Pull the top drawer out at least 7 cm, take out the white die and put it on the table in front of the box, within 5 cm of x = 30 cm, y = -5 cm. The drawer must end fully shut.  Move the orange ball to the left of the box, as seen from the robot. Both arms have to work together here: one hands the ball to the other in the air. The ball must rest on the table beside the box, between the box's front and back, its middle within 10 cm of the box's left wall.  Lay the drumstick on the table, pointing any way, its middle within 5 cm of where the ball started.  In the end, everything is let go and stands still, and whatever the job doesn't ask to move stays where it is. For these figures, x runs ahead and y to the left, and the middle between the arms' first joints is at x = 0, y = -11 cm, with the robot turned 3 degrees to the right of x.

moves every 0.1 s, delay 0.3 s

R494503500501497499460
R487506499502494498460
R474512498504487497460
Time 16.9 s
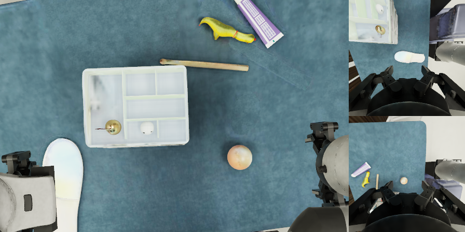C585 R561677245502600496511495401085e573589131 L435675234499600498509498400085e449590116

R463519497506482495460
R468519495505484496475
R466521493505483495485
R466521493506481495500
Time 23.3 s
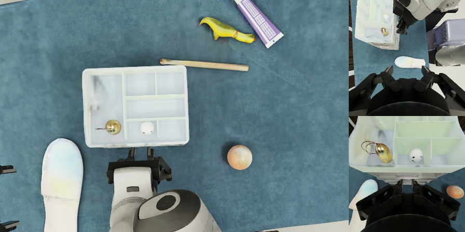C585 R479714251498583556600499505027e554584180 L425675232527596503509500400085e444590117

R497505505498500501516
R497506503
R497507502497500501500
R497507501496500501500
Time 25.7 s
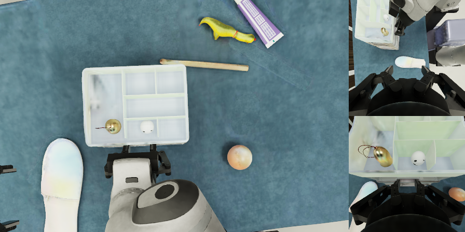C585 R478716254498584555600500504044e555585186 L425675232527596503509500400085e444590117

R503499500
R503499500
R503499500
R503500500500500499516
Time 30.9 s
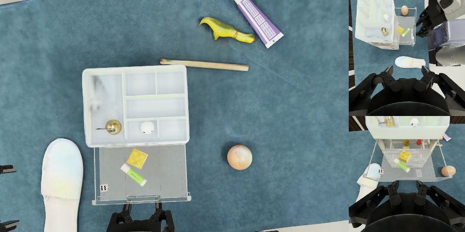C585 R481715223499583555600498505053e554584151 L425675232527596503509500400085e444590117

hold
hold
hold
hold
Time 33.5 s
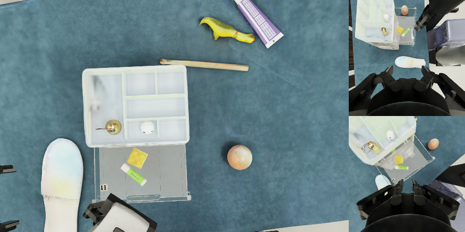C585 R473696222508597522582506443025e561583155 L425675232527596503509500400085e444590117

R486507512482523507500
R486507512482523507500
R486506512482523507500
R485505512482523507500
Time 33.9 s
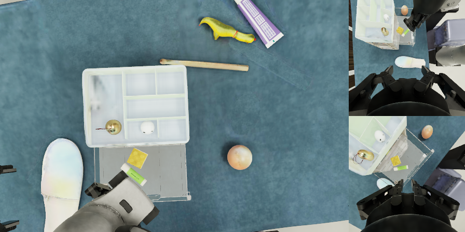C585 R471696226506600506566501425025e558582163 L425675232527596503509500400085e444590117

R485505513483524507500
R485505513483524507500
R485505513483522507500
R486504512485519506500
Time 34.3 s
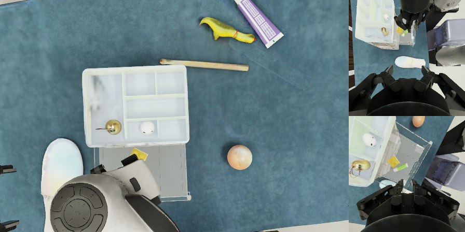C585 R469696229499600491547493412025e556583169 L425675232527596503509500400085e444590117

R487504511487516505500
R488504510488515505500
R488503509488515506500
R489503508490511505500
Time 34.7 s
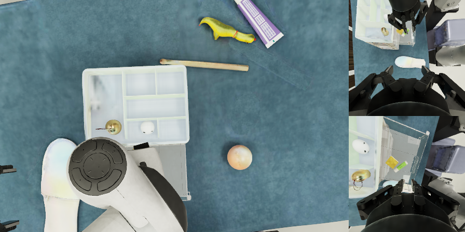C585 R467696232491598480528483405025e555583174 L425675232527596503509500400085e444590117

R491503507492508504500
R491503507492507504500
R491503505493506504500
R492503505494505503500
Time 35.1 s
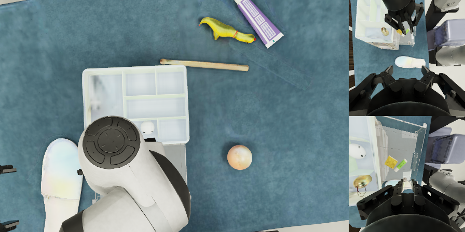C585 R466696234485596475517477404025e555584177 L425675232527596503509500400085e444590117

R493503505495504503500
R493503504495503503500
R493503504495502503500
R493503504496502503500
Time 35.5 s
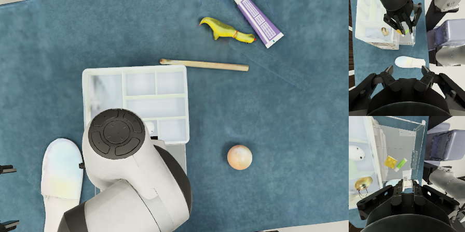C585 R465696235483595473513475404025e554584178 L425675232527596503509500400085e444590117

R494503504497501502500
R496503503
R497501501
hold
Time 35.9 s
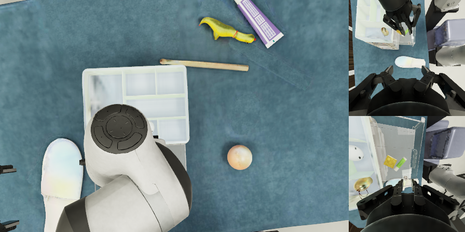C585 R465697235481594471510472404025e554584180 L425675232527596503509500400085e444590117

R499498499
R501498498
R501499499
R502499499
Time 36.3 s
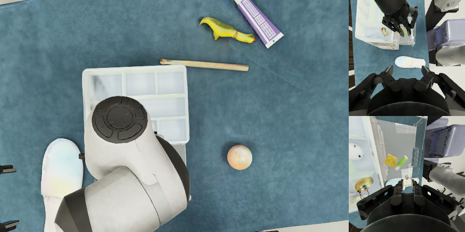C585 R464698236480593469510470405025e553585182 L425675232527596503509500400085e444590117

R503499500
R503499500
R503499499
R502499499
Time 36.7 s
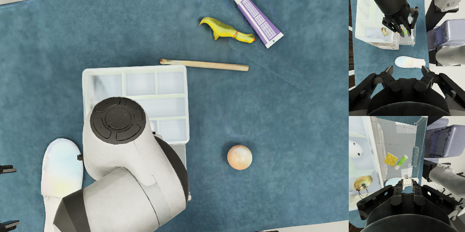C585 R463697236480593469511471405025e553585182 L425675232527596503509500400085e444590117

R502499499
R502499499
R500508495
R499516491
R497523489
R495528489500501500500
R493529492
R491528495
R491522499
R490521500
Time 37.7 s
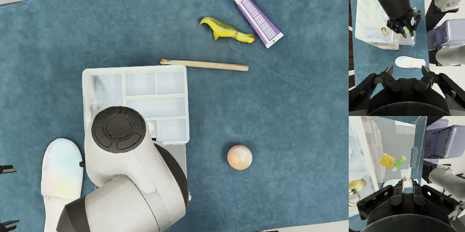C585 R464701233481593469511471405025e553585182 L425675232527596503509500400085e444590117

R490519501
R490519501
R491517500
R491518500
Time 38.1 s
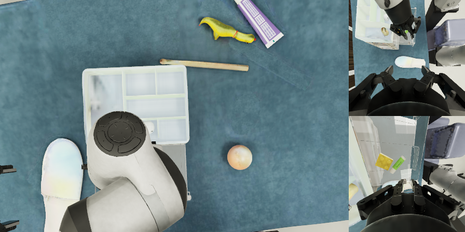C585 R463706232481593468511470405025e552586184 L425675232527596503509500400085e444590117

R491518500
R491519501
R492518501
R493516501
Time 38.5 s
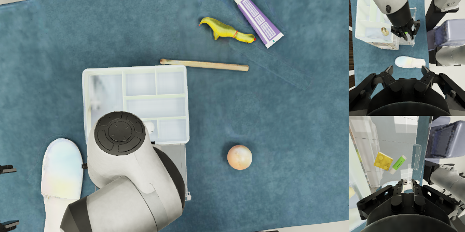C585 R462708232480593468511470405025e551586186 L425675232527596503509500400085e444590117

R493513501
R494511501
R494510501
R495509500
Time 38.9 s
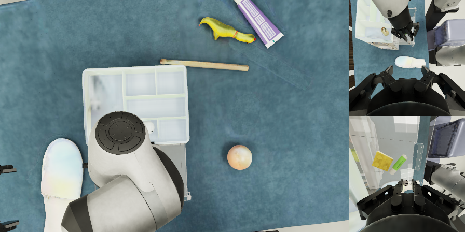C585 R462710232480592468510469405025e550587188 L425675232527596503509500400085e444590117

R497507501
R500504502
R501501503
R501500503
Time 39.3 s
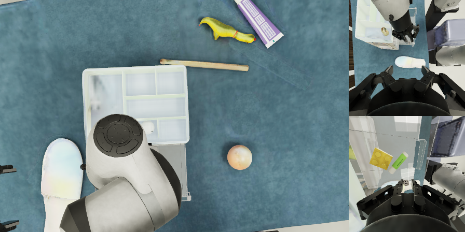C585 R460712231479593468511470405025e549588189 L425675232527596503509500400085e444590117

R501501502
hold
hold
R501501500500500500475
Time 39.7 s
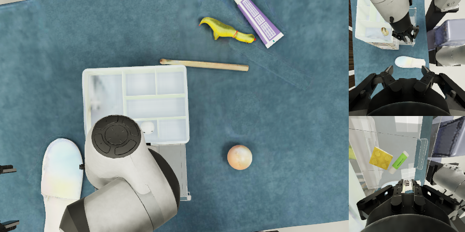C585 R460713232480593469511471405025e549588190 L425675232527596503509500400085e444590117

R501501500500500500475
R501501500500500500476
R500500499500500500484
R500500499500500500484
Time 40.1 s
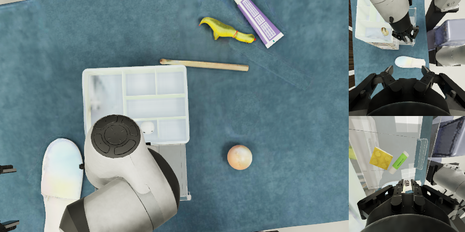C585 R460713232480593469510471405023e549588190 L425675232527596503509500400085e444590117

R500500499500500500484
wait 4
R502486500
R505472500
R507458501
R510445501
R510445502
R510450501
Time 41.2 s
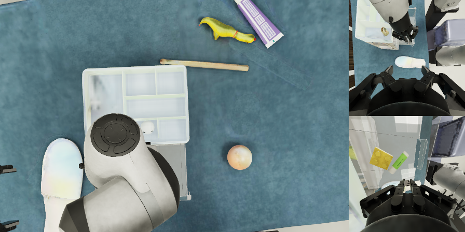C585 R460712232480593469511470405016e549588189 L425675232527596503509500400085e444590117

R508464499
R506476497
R505483496
R504487496
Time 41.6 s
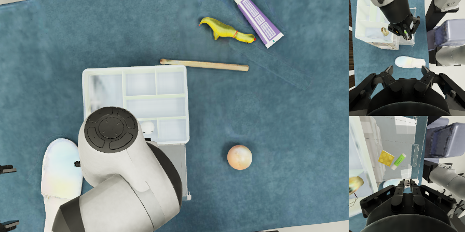C585 R462701233481593469511471405015e552586184 L425675232527596503509500400085e444590117

R504487497
R503487497
R503489497
R502493497
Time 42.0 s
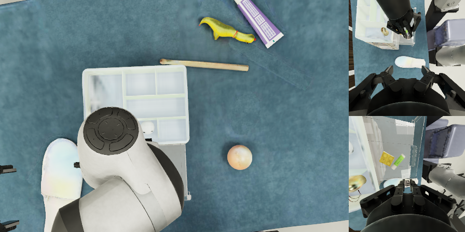C585 R462699233481593469511471405015e553585182 L425675232527596503509500400085e444590117

R502498497
R501502498
R501504499
R500504500
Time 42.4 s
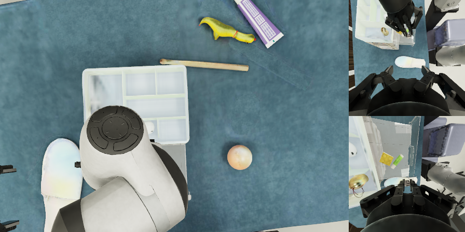C585 R463695233480593469509470405015e554584179 L425675232527596503509500400085e444590117

R499503501
R498502502
R497501502
R497501502
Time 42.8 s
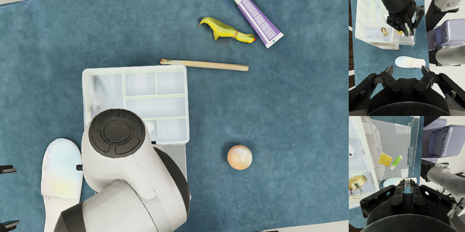C585 R463696232480593469510471405015e554584178 L425675232527596503509500400085e444590117

R497501502
R497501502
R498501501
R498501501
R498501500
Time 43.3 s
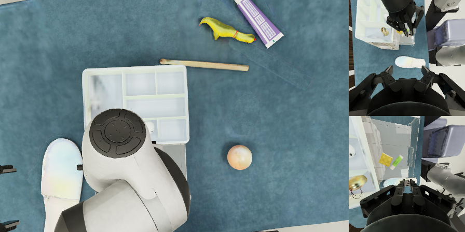C585 R463696232480593469510471405015e554584178 L425675232527596503509500400085e444590117

R498501500
R498501500
hold
hold
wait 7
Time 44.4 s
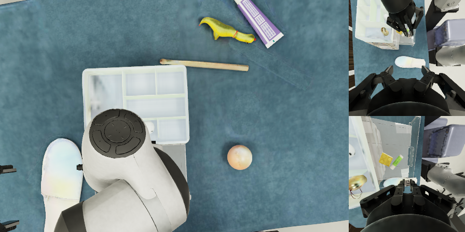C585 R463696232480593469510471405015e554584179 L425675232527596503509500400085e444590117

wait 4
R501500494504501497490
R502500488509501494490
R503500479515501490490
R508500472522501486490
R513500467526501484490
R518499466529501484490
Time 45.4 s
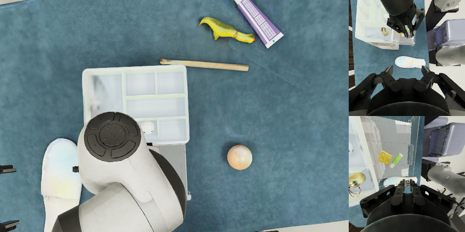C585 R462696232480593470510472405015e554584179 L425675232527596503509500400085e444590117

R522504470531501486490
R525510476532501489490
R527522483533501493490
R528531488533501496490
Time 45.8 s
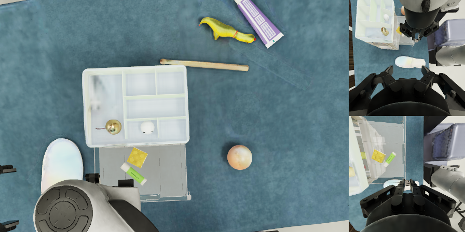C585 R459698221494599490507491401015e553583171 L425675232527596503509500400085e444590117

R528531504529501498490
R527526520525500500490
R524514541519500500490
R520505554514501501490
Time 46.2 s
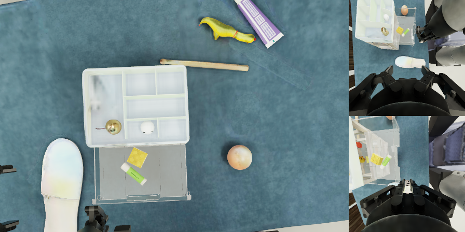C585 R461705213500598519507519402015e554583163 L425675232527596503509500400085e444590117

R516501544509501500490
R512501543507500500490
R509503542507500500490
R506504533505500500490
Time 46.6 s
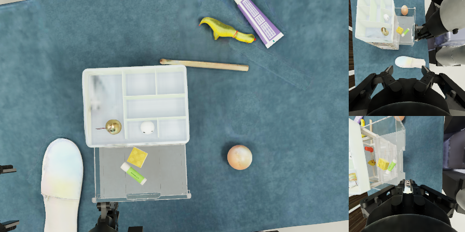C585 R465709222499593536506536407015e553583163 L425675232527596503509500400085e444590117

R505505534504500500490
R504505534503500500490
R504505531503500500490
R505505529503500500490
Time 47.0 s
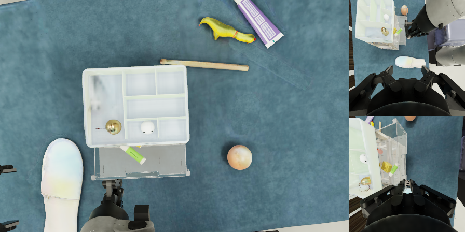C585 R467709232498591542505542409015e552583167 L425675232527596503509500400085e444590117

R505505526
R505505520
R506504518
R506504516
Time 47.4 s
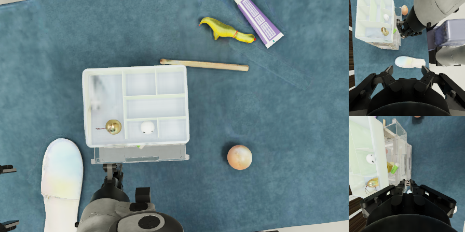C585 R467709240497590544505544410015e552584175 L425675232527596503509500400085e444590117

R506504516
R506504513
R506504513
R506504514
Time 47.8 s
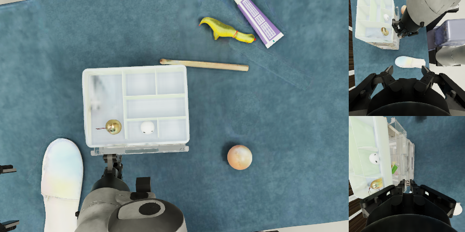C585 R466709245496590544504544410015e553585180 L425675232527596503509500400085e444590117

R507504515
R507504514
R507504511
R507504508
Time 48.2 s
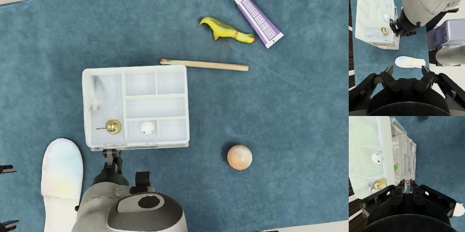C585 R466709247496590544504544410015e553585182 L425675232527596503509500400085e444590117

R507504506502500498490
R507503506502500498490
R507503505
R505502503
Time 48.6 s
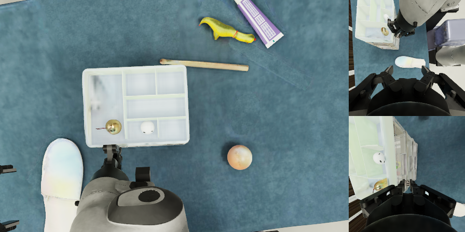C585 R466709249496590544504544410015e553585184 L425675232527596503509500400085e444590117

R504502502
R503501502
R503501502
R502501501
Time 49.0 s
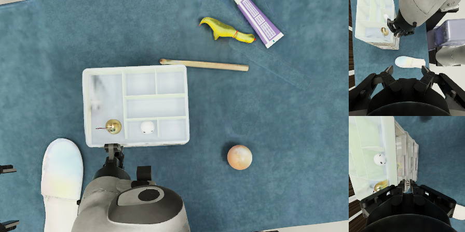C585 R467710250497589545505545411015e553586185 L425675232527596503509500400085e444590117

hold
hold
hold
hold
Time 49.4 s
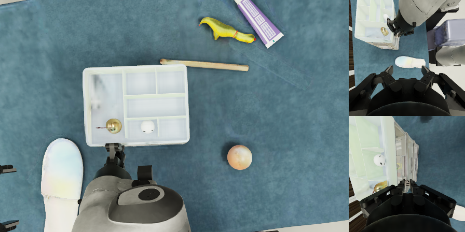C585 R467710251497589546505546411015e553586185 L425675232527596503509500400085e444590117

R502504485495500500490
R504508470490500500490
R510519463483499500490
R515526460479497502490
R514520471484497502490
R517524477483497503490
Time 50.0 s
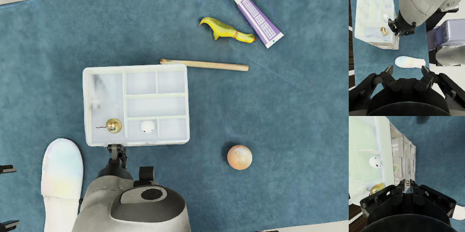C585 R469712248498592540503540409015e553586185 L425675232527596503509500400085e444590117

R517527478481498504490
R511523480483498505490
R511528479481498506490
R512532477479498506490
